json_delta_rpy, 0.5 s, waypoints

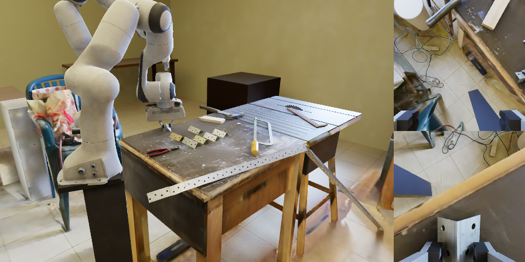R 334 117 18, 2 0 -100, 99 -12 2, 27. L 404 369 290, 0 0 -100, -28 -96 0, 77. Camera 42 -1251 521, 30 88 -36, 95 -32 0

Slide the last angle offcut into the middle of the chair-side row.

{"right": {"position": {"x": 43.5, "y": -24.4, "z": -25.8}, "rotation": {"roll": 0.0, "pitch": 1.3, "yaw": 18.2}, "grip": 0.36}, "left": {"position": {"x": 0.1, "y": -0.1, "z": 0.1}, "grip": 1.00}}
